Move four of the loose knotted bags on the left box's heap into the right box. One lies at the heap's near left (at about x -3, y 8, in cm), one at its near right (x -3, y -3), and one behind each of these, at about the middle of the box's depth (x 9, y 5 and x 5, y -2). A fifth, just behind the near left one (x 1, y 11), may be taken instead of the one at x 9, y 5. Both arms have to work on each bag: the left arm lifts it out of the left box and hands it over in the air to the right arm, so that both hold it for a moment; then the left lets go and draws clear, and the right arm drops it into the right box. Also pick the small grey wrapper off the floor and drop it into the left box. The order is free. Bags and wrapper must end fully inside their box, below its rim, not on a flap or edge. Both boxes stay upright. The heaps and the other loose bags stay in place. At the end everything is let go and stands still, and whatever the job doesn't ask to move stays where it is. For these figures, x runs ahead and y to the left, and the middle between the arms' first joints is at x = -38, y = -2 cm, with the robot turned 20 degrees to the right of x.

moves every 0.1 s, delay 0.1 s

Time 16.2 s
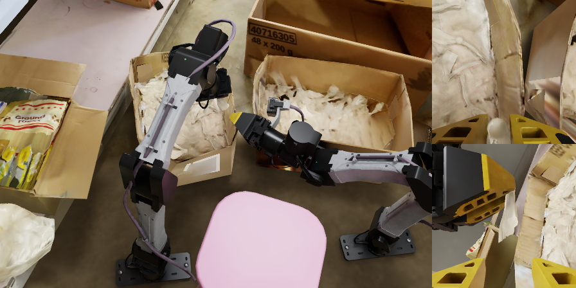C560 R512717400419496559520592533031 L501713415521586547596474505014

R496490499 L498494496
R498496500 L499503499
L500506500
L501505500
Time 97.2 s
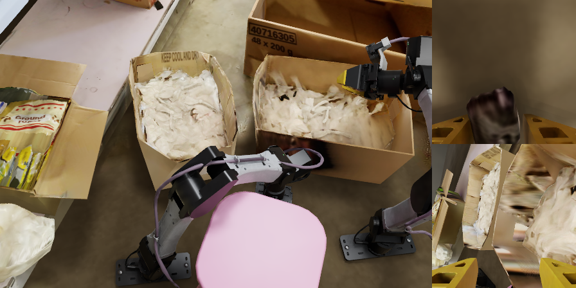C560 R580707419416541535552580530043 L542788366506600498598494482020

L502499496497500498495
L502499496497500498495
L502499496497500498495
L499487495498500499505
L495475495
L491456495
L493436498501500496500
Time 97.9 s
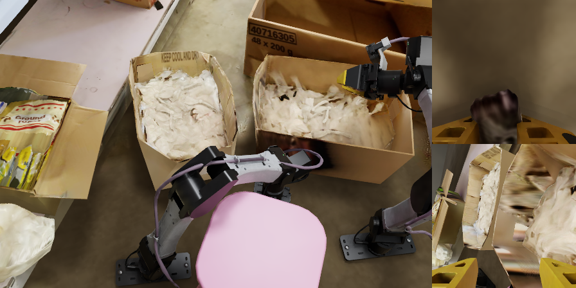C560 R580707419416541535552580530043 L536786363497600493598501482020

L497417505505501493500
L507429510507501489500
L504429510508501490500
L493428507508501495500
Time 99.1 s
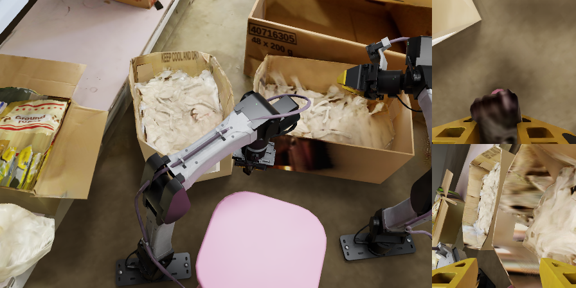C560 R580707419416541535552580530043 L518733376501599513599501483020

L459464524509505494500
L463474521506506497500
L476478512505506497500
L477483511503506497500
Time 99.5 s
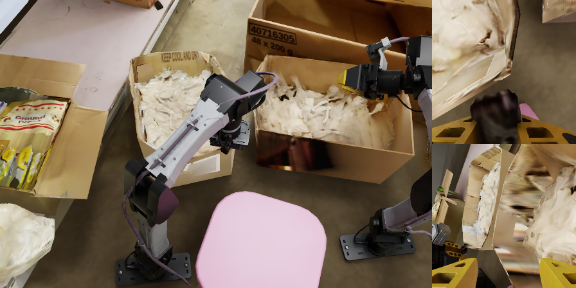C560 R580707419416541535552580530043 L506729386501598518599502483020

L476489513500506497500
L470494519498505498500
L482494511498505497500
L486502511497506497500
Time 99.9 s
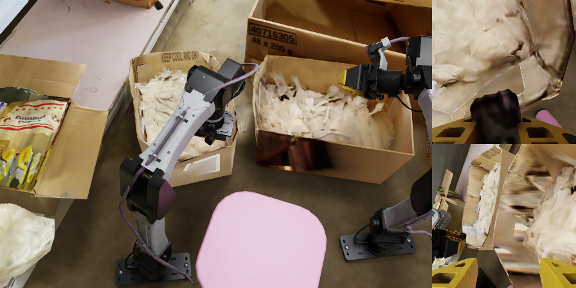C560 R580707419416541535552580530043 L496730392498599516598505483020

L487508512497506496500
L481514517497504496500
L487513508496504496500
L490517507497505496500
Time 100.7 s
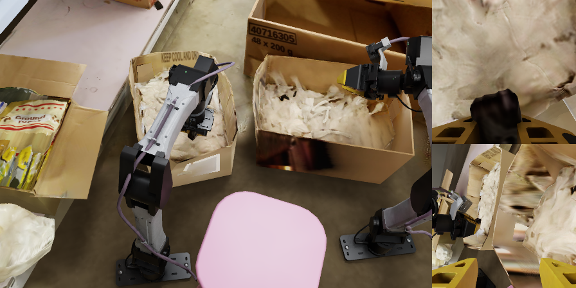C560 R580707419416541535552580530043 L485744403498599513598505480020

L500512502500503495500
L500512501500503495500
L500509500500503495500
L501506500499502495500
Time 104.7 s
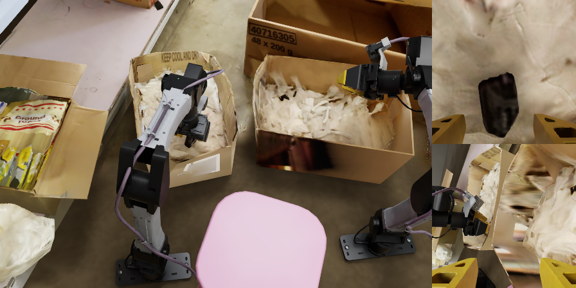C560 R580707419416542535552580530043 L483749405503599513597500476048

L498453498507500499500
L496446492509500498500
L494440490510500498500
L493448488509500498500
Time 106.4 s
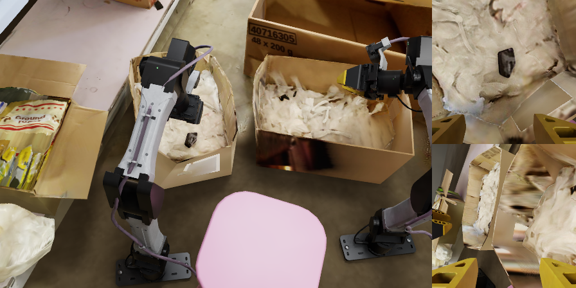C560 R580707419416542535552580530043 L480720399507596528597499476048

L500503501
L500503501
L500503501
L500503501
L500503501
L500503501
L500503501
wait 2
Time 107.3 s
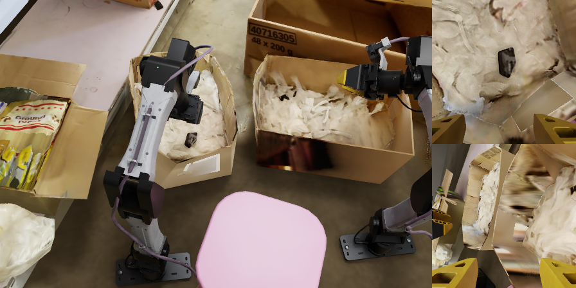C560 R580707419416542535552580530043 L480720400507596527597499476048

hold
hold
hold
hold
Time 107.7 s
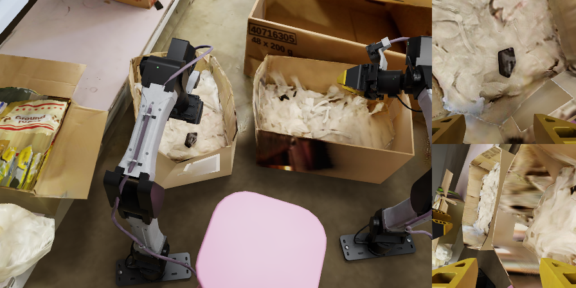C560 R580707419416542535552580530043 L480720400507596527597499476048

hold
hold
hold
hold
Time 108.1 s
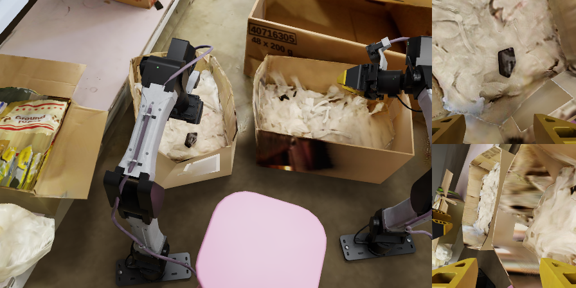C560 R580707419416542535552580530043 L480720400507596527597499476048

done
